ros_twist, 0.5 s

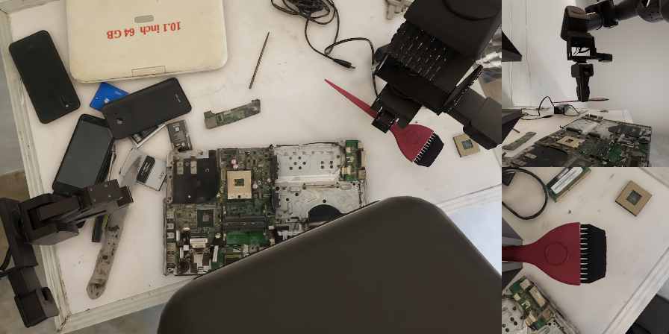R 274 -258 80, -5 -2 -100, -53 85 1, 17. L 301 161 136, 0 -100 0, -1 0 -100, 48. Camera 153 19 758, 18 -7 -98, -37 -93 0

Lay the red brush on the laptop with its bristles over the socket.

right_twist: {linear: {x: 0.000, y: 0.066, z: 0.000}, angular: {x: 0.01, y: 0.01, z: -0.72}}
right_gripper: {position: 0.004}
left_twist: {linear: {x: 0.000, y: 0.000, z: 0.000}, angular: {x: 0.00, y: 0.00, z: 0.00}}
left_gripper: {position: 0.048}
